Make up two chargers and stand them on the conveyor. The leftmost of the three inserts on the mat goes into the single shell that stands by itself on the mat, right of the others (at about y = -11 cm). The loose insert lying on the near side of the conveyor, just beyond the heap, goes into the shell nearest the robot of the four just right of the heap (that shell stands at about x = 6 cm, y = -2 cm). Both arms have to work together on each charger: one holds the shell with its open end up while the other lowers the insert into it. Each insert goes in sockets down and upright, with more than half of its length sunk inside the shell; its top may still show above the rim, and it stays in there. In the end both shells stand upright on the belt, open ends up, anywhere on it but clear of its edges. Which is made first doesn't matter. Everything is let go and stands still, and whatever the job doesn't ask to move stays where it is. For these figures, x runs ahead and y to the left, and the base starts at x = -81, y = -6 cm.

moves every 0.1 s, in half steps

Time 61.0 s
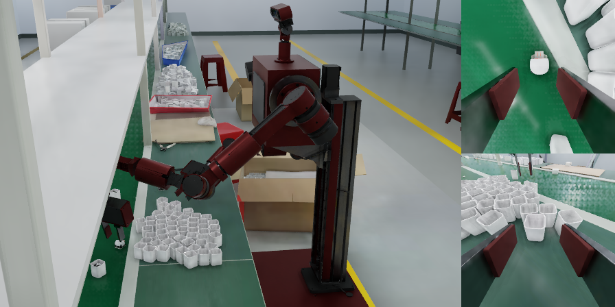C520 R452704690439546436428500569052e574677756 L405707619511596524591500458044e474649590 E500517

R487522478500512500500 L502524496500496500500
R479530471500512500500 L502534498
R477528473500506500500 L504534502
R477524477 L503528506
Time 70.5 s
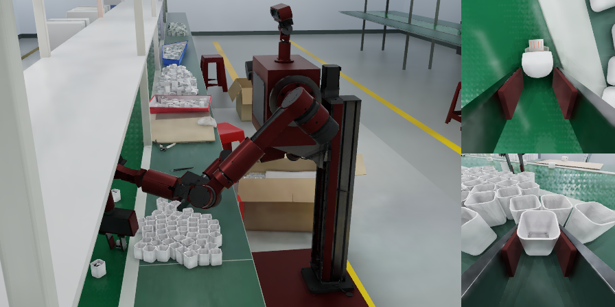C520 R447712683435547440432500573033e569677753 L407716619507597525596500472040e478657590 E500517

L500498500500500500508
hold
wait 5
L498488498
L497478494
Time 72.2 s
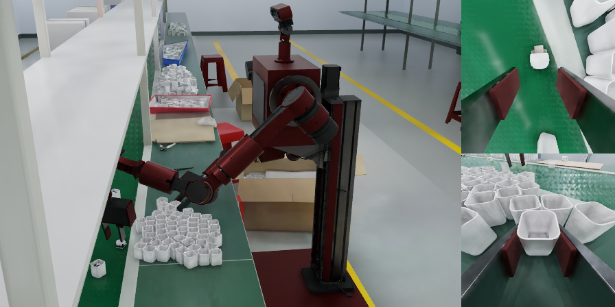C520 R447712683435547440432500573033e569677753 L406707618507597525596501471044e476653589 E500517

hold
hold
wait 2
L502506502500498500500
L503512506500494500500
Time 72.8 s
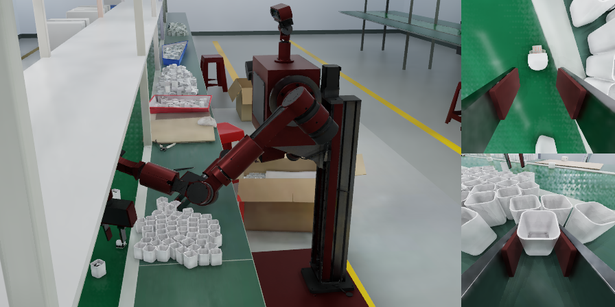C520 R447712683435547440432500573033e569677753 L407708618507597525596500472044e477654589 E500517

L505522511500492500500
L506530513500490500500
L507532511500494500500
L503528508
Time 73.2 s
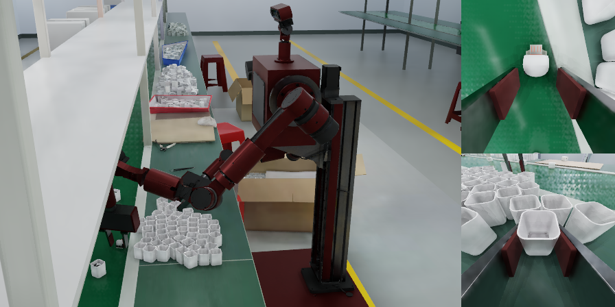C520 R447712683435547440432500573033e569677753 L408714619506597525598500478044e479658589 E500517

L502518504
L502510502
L500504502500500500460
L500500502500500500460
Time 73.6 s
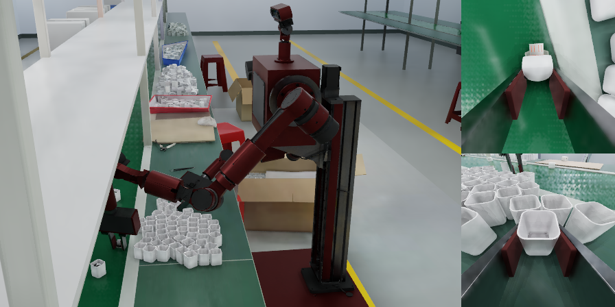C520 R447712683435547440432500573033e569677753 L408716620506597525598500478027e480659590 E500517

L500498500500500500473
L500498500500500500473
L500500500500500500473
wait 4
R500494500 L498490498
R502490502 L498480496
R504482502 L500466496504492497490
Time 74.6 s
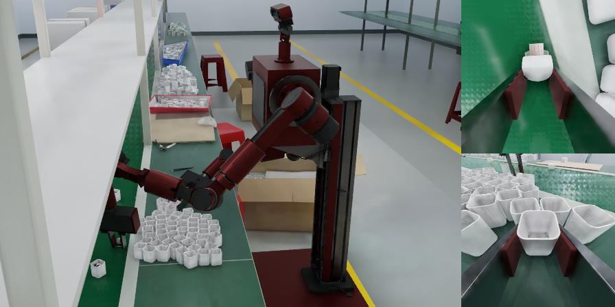C520 R447710683435547440432500573033e570676752 L408714620506596526598500479027e479658590 E500517

R504474502 L500450500507482493490
R503470504 L503444510514468488490
R503470506500498500490 L506442521518456484490
R499472508500490500490 L509448527521448478490
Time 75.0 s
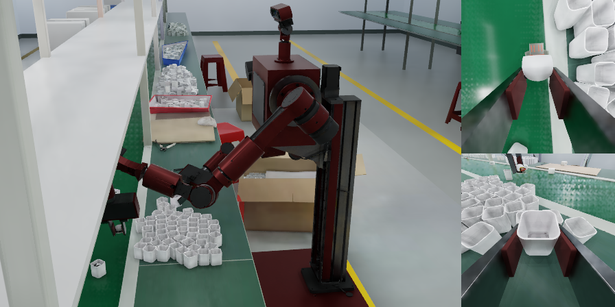C520 R448704684437547438430500572033e570675751 L409702622507592538599489508027e478657591 E500517

R495474509500482500490 L508454533521446476490
R488478513500476500490 L510464537519446474490
R486480512500472500490 L513472542520446472490
R484480514500470500490 L515478544518446470490
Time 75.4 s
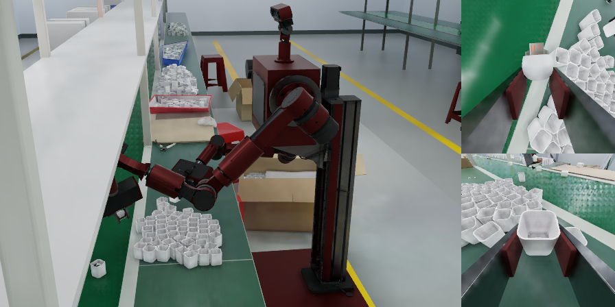C520 R446700686450547427418501557033e558682755 L411694631505584554583466545027e480661596 E500517

R482480514500470502490 L513480544518446468490
R480482516500470502490 L513480544518446470490
R480486516500470500490 L515482544518446470490
R478490515500470500490 L515482546518450466490
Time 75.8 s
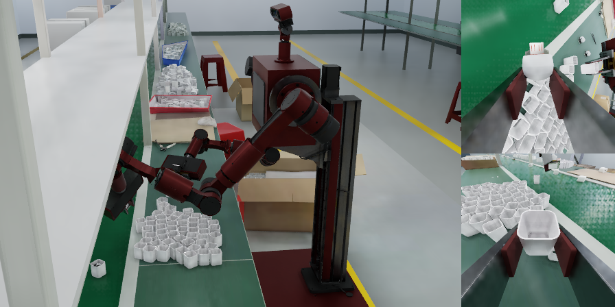C520 R443697689468547417407501536033e539689761 L414690640499575566546442567027e483668606 E500517

R476494515500470502490e402522541 L516482550518452464490
R476496515500470502490e402516542 L516482554521454460490
R476496517502470500490 L517484557521458456490
R476494517502470500490 L519482557521458456490
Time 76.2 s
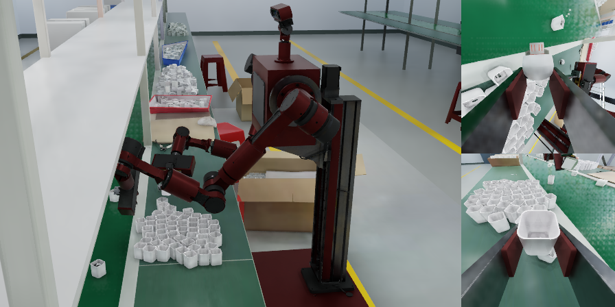C520 R438696692488547412401501514033e518692768 L417686651496564576499424564027e486671620 E500517

R476496517500470502490 L517482557521458456490
R478496517500472500490 L517484558521460456490
R478496515500474500490 L519482559521460456490
R482496512500480500490 L521484561522464452490
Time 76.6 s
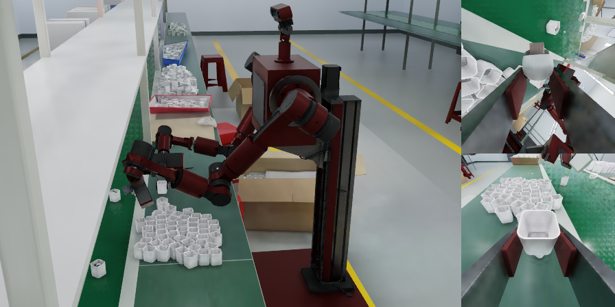C520 R434696695507547412400500493033e502689773 L421682664491553584454423544027e491673637 E500517

R487496508500486500490 L521486563522468448490
R493498505500492500490 L519484563524470449490
L521484563525472447490
L520486565523474444490
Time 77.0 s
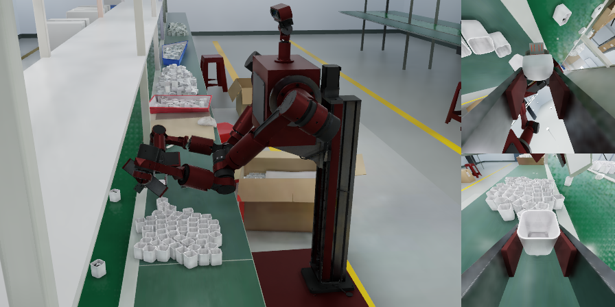C520 R433696696511547412401501488033e497688775 L425680677490541591418445516027e495669653 E500517

L520484565523474446490
L522482567523476446490
L522480569523478444490
L517488560518482454490
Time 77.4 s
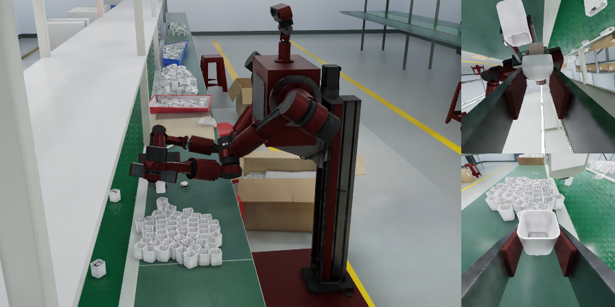C520 R433696696511547412401501488033e497688775 L430676691489530595402483494027e500664668 E500517

L514498554515488462490e527488542
L510512537509492477490e522502521
L505522523505496491490
L503518510
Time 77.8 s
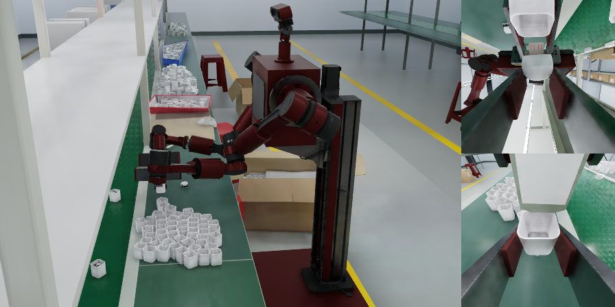C520 R433696696511547412401501488033e497688775 L432679698488526596401500488027e504663673 E500517

L500512502
L500506500
hold
hold
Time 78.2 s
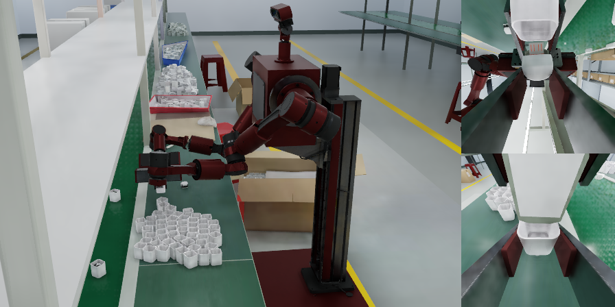C520 R433696696511547412401501488033e497688775 L432680699488526596401500488027e504663673 E500517

hold
L500502500498500504490
L502506500495500505490
L502510500495500505490
L502514500497500506490
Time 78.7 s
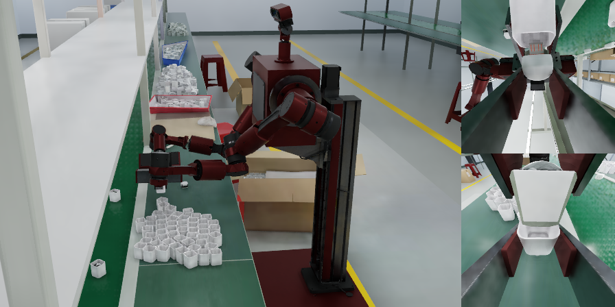C520 R433696696511547412401501488033e497688775 L432682698487528595401496488027e505664673 E500517

L502516500
L502516500
L500518500e510520487
L500520500e510522485
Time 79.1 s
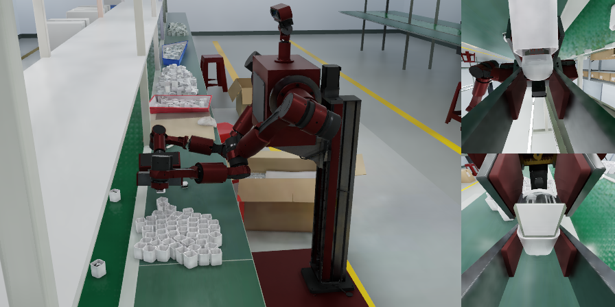C520 R433696696511547412401501488033e497688775 L432685699487527595401496488027e507666672 E500517

L502518498
L500512500
L500506500
hold
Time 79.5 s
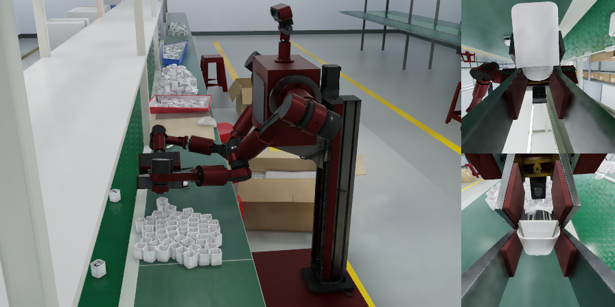C520 R433696696511547412401501488033e497688775 L432688699487527595401496488027e507668671 E500517

hold
hold
R500498500500502500490 L500498500498500502518
R500498500500506500490 L500498500498500502518
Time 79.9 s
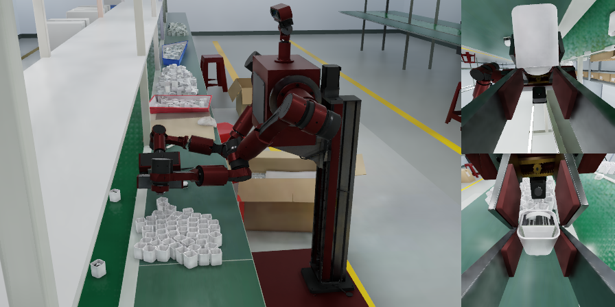C520 R433696696510547412401500488033e497688774 L432687699487528595401495488040e507668671 E500517

R498500500500510500490 L501490494500500500509
R498500500500514500490 L501480488
R494500503500518500490 L504468466
R489502507500520500490 L507458446
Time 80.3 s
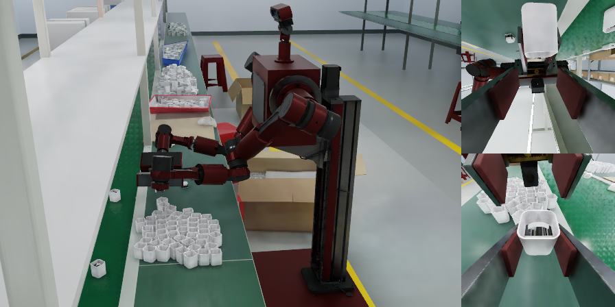C520 R431696696500547411400500500033e502690774 L433683694487528595401496487044e506668670 E500517

R469502524500520500490 L506466438e478508467
R449502538500520500490 L506474438e480510463
R427504554500520500490 L503484458
R414506564500520500490 L500492480
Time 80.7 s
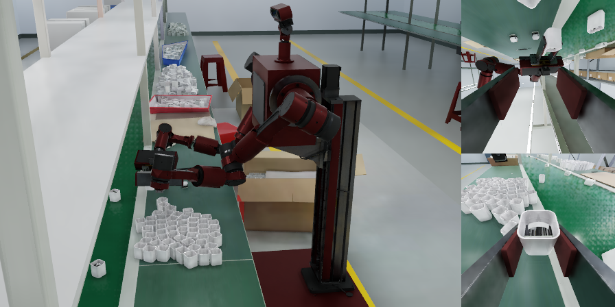C520 R419697706487546412401500515033e501690777 L434678683486528595401495487044e502669664 E500517

R409508567500520500490 L501498492
R409508567500520500490
R409516565500520502490
R411524566500520502490
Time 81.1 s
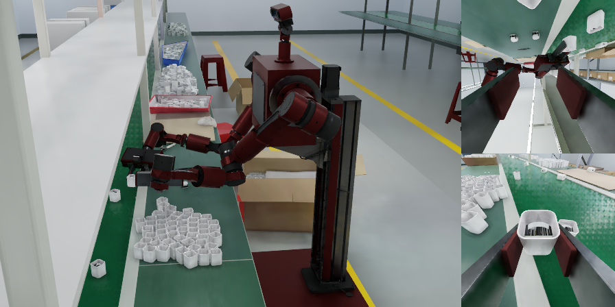C520 R399700720474546415404500529033e494689783 L434678683486528595401495487044e502669664 E500517

R416530562500520500490
R420534559500518500490
R440538545500514500490
R458538533500510498490
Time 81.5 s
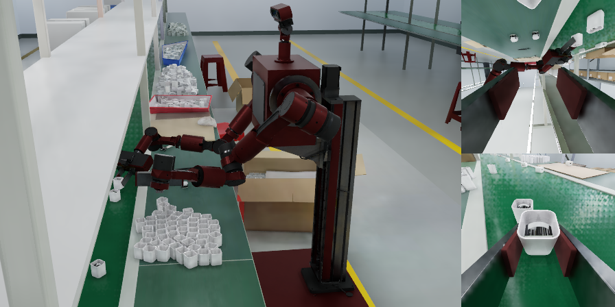C520 R384708731464547419409500541033e488688788 L434678683486528595401495487044e502669664 E500517

R480532516
R493526505
R498516502
R500506502
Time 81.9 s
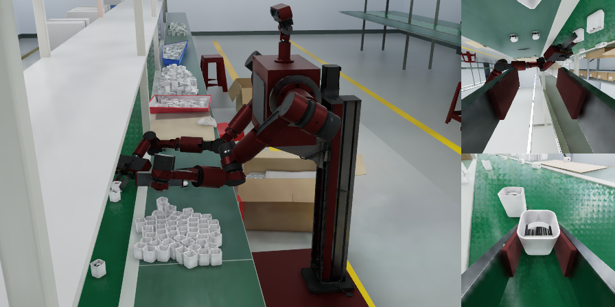C520 R382712732464546419409501541033e487688790 L434678683486528595401495487044e502669664 E500517

hold
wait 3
R500500500500500500523
R500500500500500500523
R500500500500500500513
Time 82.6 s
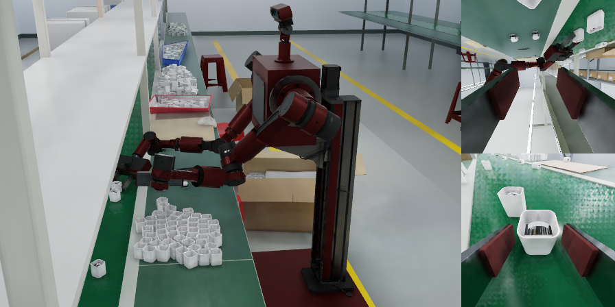C520 R382713732463546419409501542056e487688790 L434678683486528595401495487044e502669664 E500517

hold
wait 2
R501494506
R505490513
R511478526
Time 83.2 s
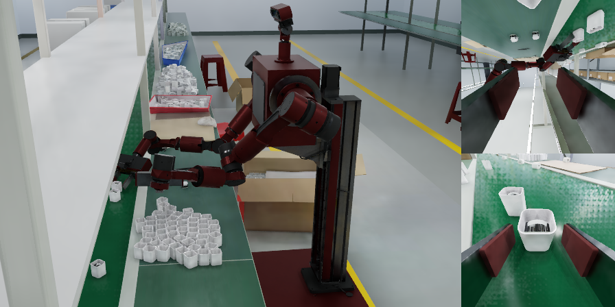C520 R383711734463546419409500541056e488688791 L434678683486528595401495487044e502669664 E500517

R518468536
R519464541
R519464541
R512474530
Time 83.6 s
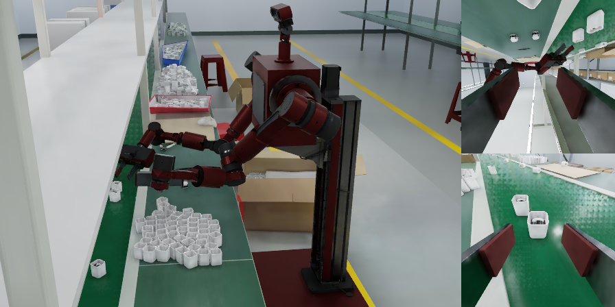C520 R387704742463547419409500542056e489690794 L434678683486528595401495487044e502669664 E500517

R508484519
R505492509
hold
hold
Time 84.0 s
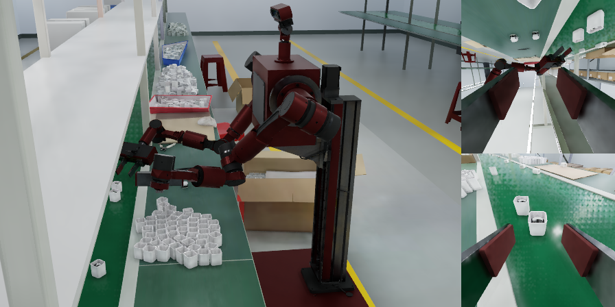C520 R388703744463547419409500542056e490690795 L434678683486528595401495487044e502669664 E500517

hold
hold
hold
hold
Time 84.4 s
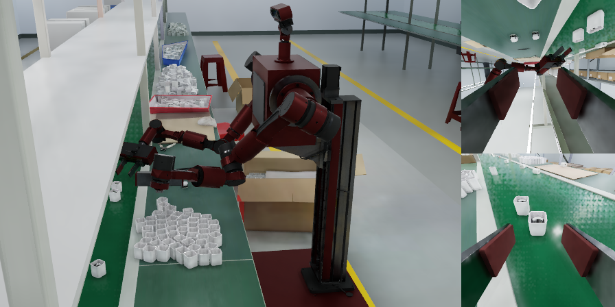C520 R388703744463547419409500542056e490690795 L434678683486528595401495487044e502669664 E500517

hold
hold
hold
hold
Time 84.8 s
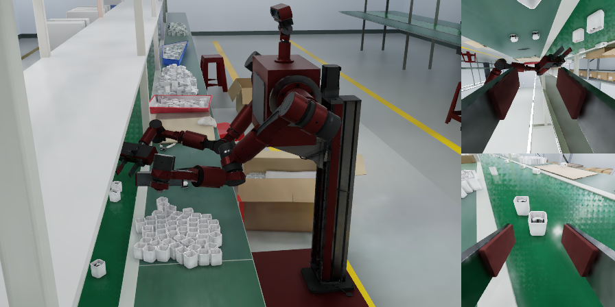C520 R388703744463547419409500542056e490690795 L434678683486528595401495487044e502669664 E500517

hold
hold
hold
hold
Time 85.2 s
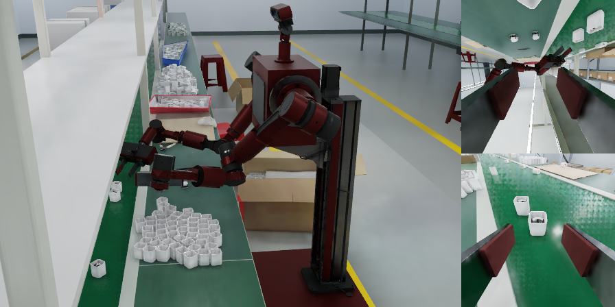C520 R388703744463547419409500542056e490690795 L434678683486528595401495487044e502669664 E500517

done
